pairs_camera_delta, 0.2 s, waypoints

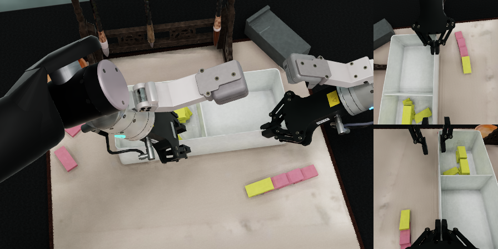R 132 11 814, -76 37 53, -13 -89 44, 2. L -8 23 767, 41 22 89, 21 92 -32, 28. Camera 804, 0 -44 -90

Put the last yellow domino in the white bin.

R: position x=+0 y=+0 z=+0 rotation rx=+0.0 ry=+0.0 rz=-0.1 grip=-2 | L: position x=+25 y=+24 z=-6 rotation rx=-1.1 ry=+4.3 rz=-2.8 grip=-1
